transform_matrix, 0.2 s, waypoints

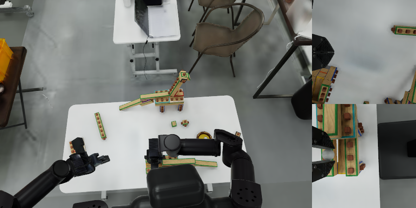R 286 41 187, 0 0 -100, 5 100 0, 23. L 308 297 232, 27 -36 -89, 31 -84 44, 0. Camera 7 38 1464, 45 -2 -89, -7 -100 -1
right matrix: -0.999 0.046 -0.003 0.286 0.046 0.999 0.000 0.041 0.003 0.000 -1.000 0.187; gripper: 0.023
left matrix: 0.910 0.314 0.270 0.308 0.398 -0.843 -0.362 0.297 0.114 0.436 -0.893 0.232; gripper: 0.000

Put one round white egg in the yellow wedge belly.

right matrix: -0.999 0.042 -0.005 0.282 0.042 0.999 0.002 0.046 0.005 0.002 -1.000 0.182; gripper: 0.017
left matrix: 0.912 0.317 0.261 0.308 0.396 -0.848 -0.352 0.297 0.110 0.424 -0.899 0.232
